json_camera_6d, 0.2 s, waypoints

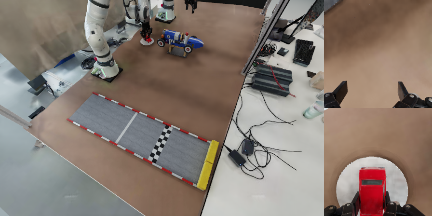R -149 -696 1465, 2 55 83, 74 -57 36, 44. L 264 -917 1385, 2 56 83, -53 -70 48, 87. Camera 869, -2 -56 -83
{"right": {"position": [-0.149, -0.696, 1.465], "rotation": [-0.671, -0.611, 0.419, 0.741, -0.568, 0.358], "gripper": 0.044}, "left": {"position": [0.264, -0.917, 1.385], "rotation": [-0.849, 0.446, -0.284, -0.528, -0.699, 0.483], "gripper": 0.087}}

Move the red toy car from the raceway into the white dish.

{"right": {"position": [-0.150, -0.691, 1.469], "rotation": [-0.671, -0.611, 0.420, 0.741, -0.569, 0.358], "gripper": 0.004}, "left": {"position": [0.264, -0.917, 1.385], "rotation": [-0.849, 0.446, -0.284, -0.528, -0.699, 0.482], "gripper": 0.088}}
